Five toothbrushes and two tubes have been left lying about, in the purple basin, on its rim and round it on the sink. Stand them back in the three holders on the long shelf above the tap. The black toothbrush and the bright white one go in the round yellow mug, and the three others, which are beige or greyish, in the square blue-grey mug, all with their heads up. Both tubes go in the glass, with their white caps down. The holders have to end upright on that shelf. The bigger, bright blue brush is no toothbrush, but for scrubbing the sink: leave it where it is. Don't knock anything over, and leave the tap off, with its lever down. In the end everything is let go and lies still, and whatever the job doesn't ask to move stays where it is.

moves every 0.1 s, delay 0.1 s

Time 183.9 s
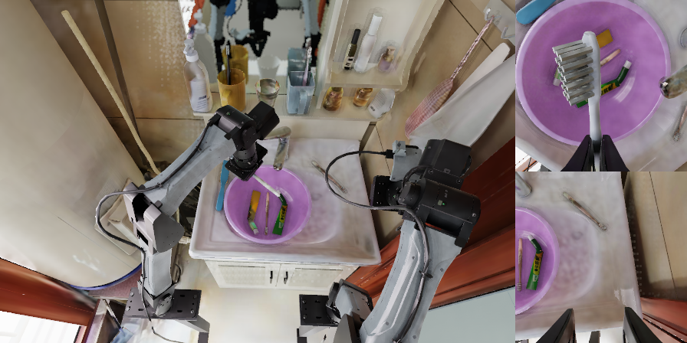C555 R567630333507578562599502487032 L488655361503596528562477575008

L490440522531513507493
L490438521531512507493
L490436520530512508493
L490435519530511508493
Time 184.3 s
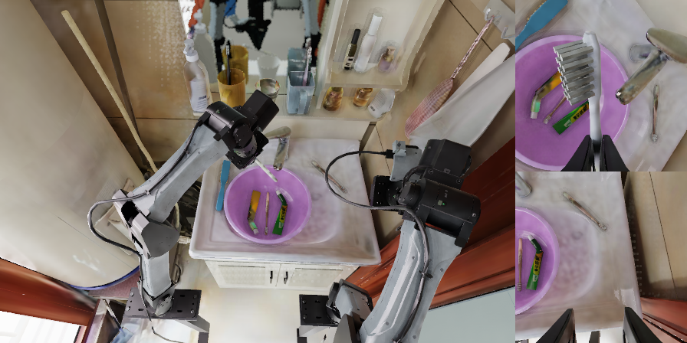C555 R567630333507578562599502487032 L488642367505586551573462557008

L491434518530511509493
L491433516529510509493
L491431515529510510493
L490430515529510510493
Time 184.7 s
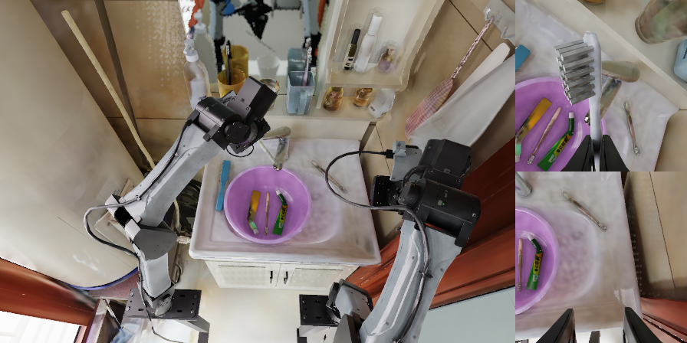C555 R567630333507578562599502487032 L490627374509571570581454536008

L490430514529509510493
L489430513528509511493
L488430513528508512493
L488432514528507512493
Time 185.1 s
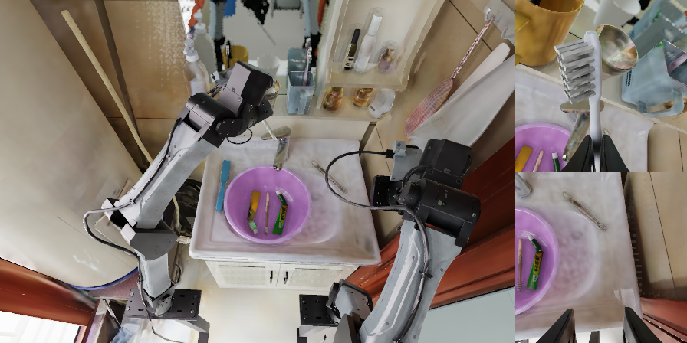C555 R567630333507578562599502487032 L492611379517550585587452511008

L487439517527506514493
L484446521525505515493
L484450524524505516493
L483459528522505518493
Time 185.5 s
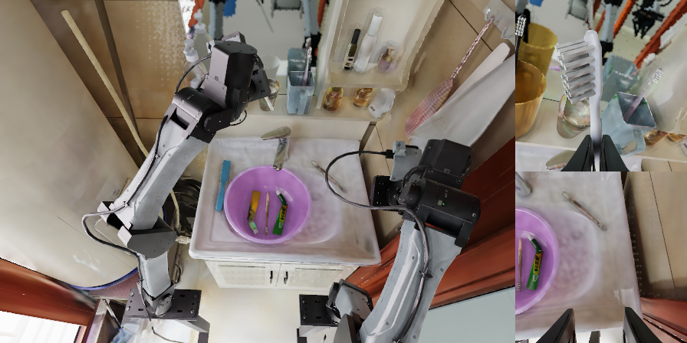C555 R567630333507578562599502487032 L491592385521526594591459491008

L484468531521506520493
L481479533518506520493
L480486530515506520493
L485497522509505517493
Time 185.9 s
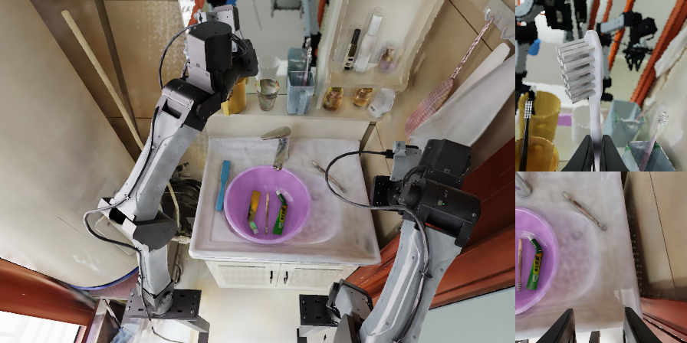C555 R567630333507578562599502487032 L485582396523508597595476479008

L490504519506504515493
L492506518505503512493
L490506518504502511493
L490506516503502509493
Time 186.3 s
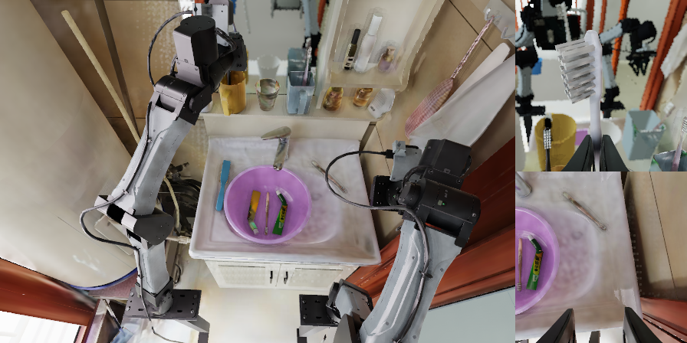C555 R567630333507578562599502487032 L481581401526503596596488474008

L493504511502501506493
L494503509502501505493
L493503509502500505493
L491504511502500505493
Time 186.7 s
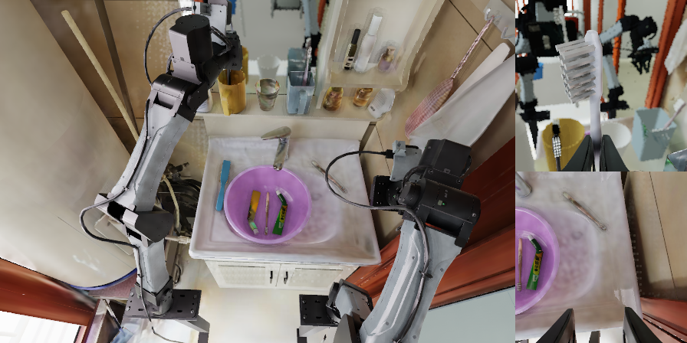C555 R567630333507578562599502487032 L479582404528502596596495472008

L491505512502499505493
L491506512502500505493
L493506510501500504493
L494505508501499503493
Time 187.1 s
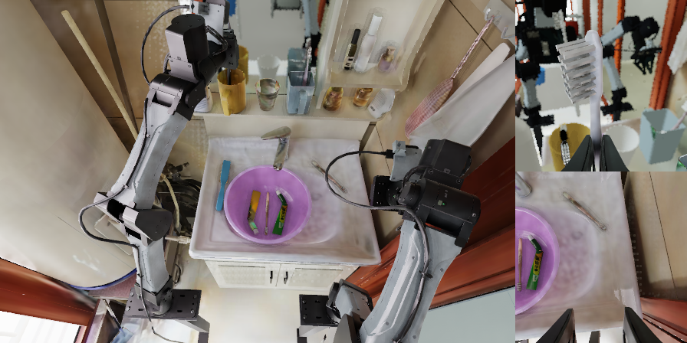C555 R567630333507578562599502487032 L477582407529501596596499471008

L495502505
L496502504
L495501503
L495501503
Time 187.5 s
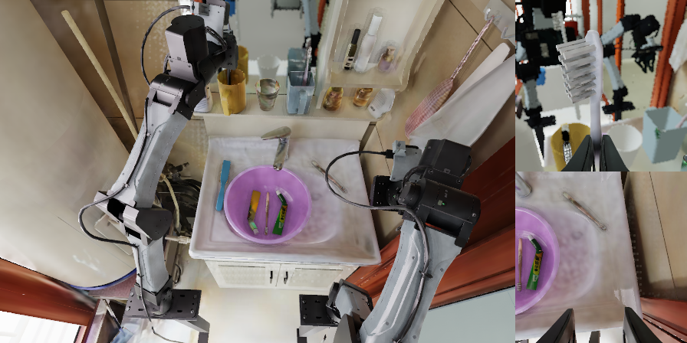C555 R567630333507578562599502487032 L477583407529501596596501471008

L495501503
L497501502
L498500501
hold
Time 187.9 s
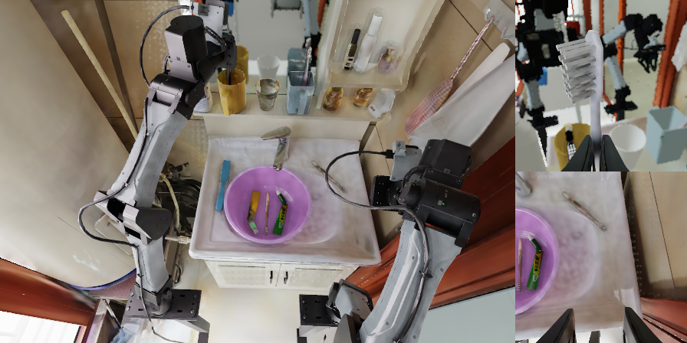C555 R567630333507578562599502487032 L476584408528501596596502472008

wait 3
L500504501498500501494
L501510502497499501493
L502520504494499502493
L504530507491499503494
L505537508488499504493
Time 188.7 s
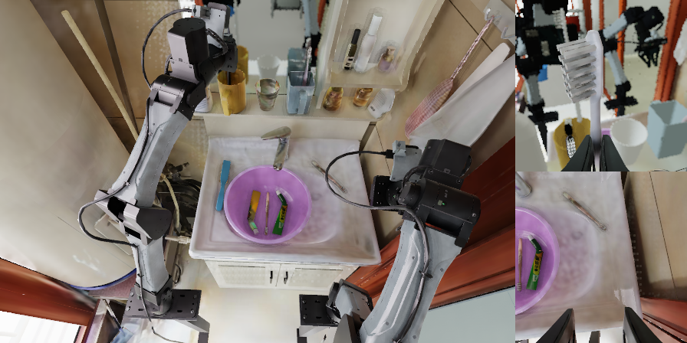C555 R567630333507578562599502487032 L476587409528505596596502472008

L506542511487499504493
L506534511490499502493
L506533510491498502494
L505531508490498501493
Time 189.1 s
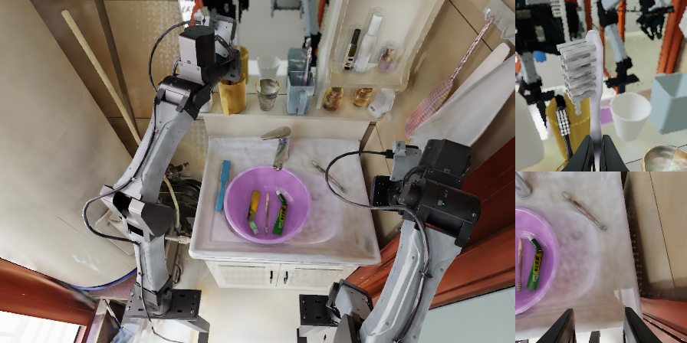C555 R567630333507578562599502487032 L478597412528517595596504471008

L504527506491498501493
L505525507493498500493
L504517505495498500493
L503516503495498500493
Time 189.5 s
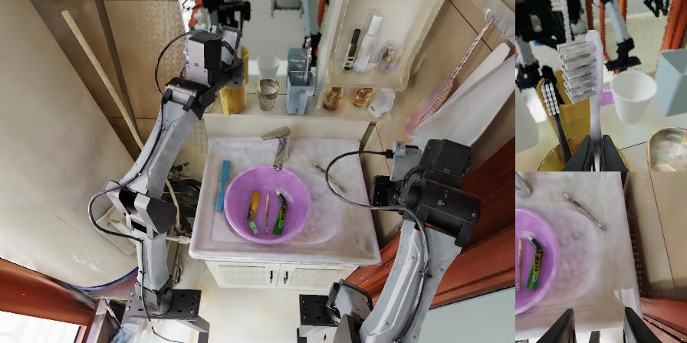C555 R567630333507578562599502487032 L478606414526525593596505472008

L503514502495498499493
L504514502495499499493
L504513502495499499493
L504513503495499500494
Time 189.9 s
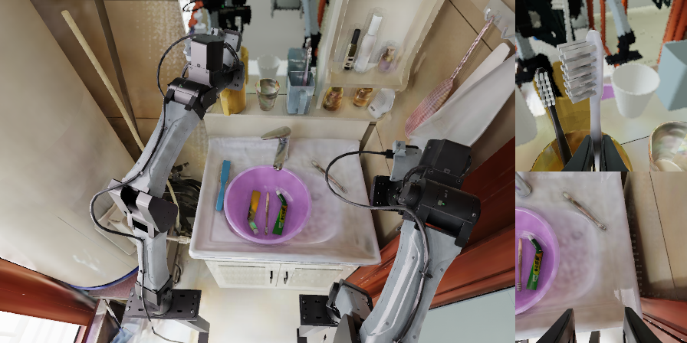C555 R567630333507578562599502487032 L479609415526529592596504472008

L504512503496499499494
L504506502498499499494
L503502500498499498494
L502501500
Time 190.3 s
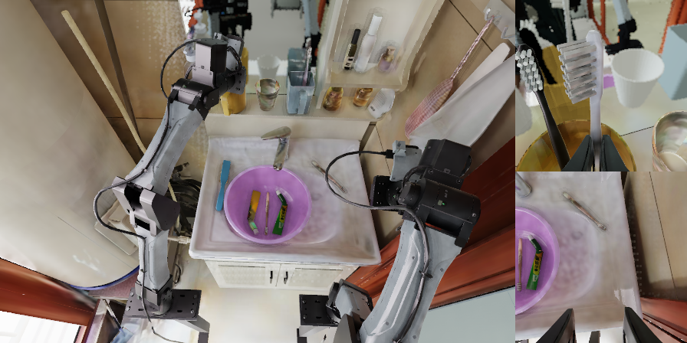C555 R567630333507578562599502487032 L479614416525533591596505472008

L503500500
L503497499
L502495499
L502494498
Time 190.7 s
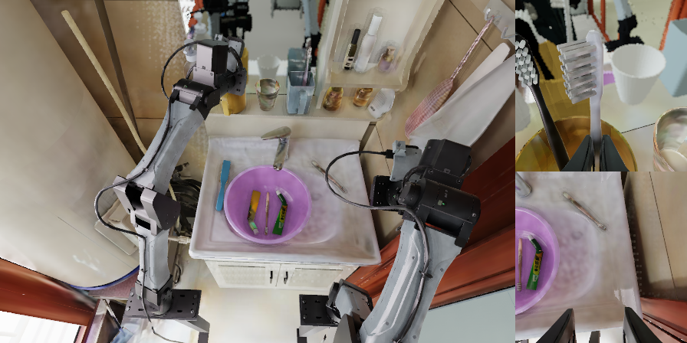C555 R567630333507578562599502487032 L479615416525535590596505472008

L502494498
L502495499
L502497499
hold
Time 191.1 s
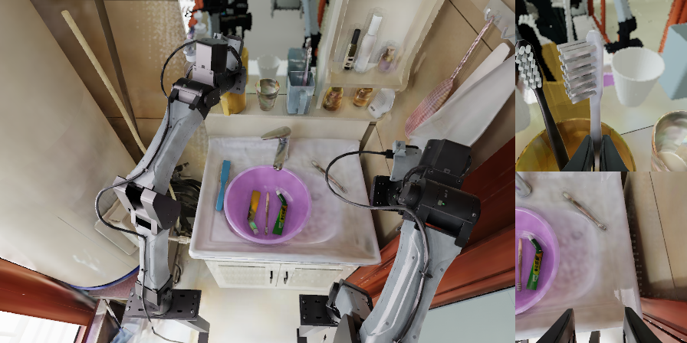C555 R567630333507578562599502487032 L479614416525534591596503473008

hold
hold
R500501503499501501509 L500500500500499501523
R500502506499503503509 L500499500500500500523
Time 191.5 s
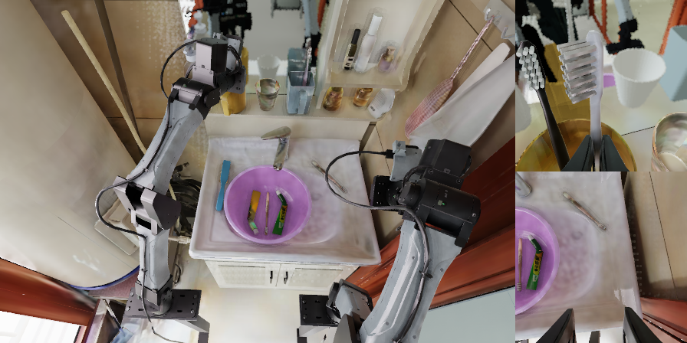C555 R567630333507578562599502487032 L479614416524534591596502473008

R500502512499505505500 L499496495501500500516
R499503518498507507500 L498495490
R498505527497510511500 L496490480
R498505532497513513500 L493481469
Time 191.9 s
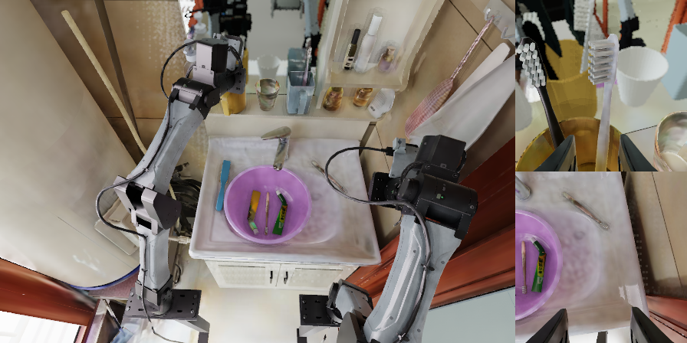C555 R567632336505580559598507482040 L479615416523535591596503474029

R496503534498516513500 L487472458501500499500
R495503534498517513500 L481470452500500499500
R496499527500516511500 L481476459
R496499525500515510500 L477490464497498500500
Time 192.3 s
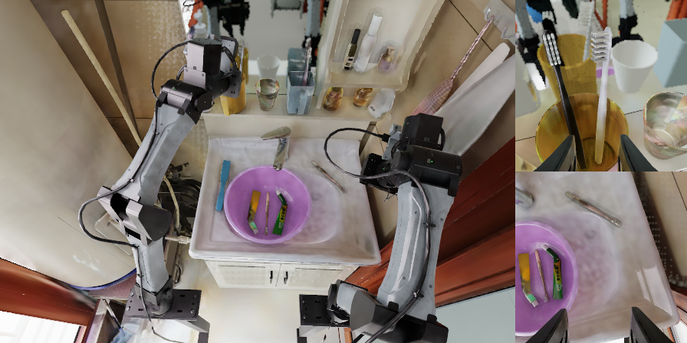C555 R566636346501585553594518471040 L476610407524536590596503474029

R495500525500514510500 L473504466493498501500
R493501528500514510500 L469510466490497502500
R495500521500511507500 L476504475494498500500
R494500521500511507500 L473503476495498499500
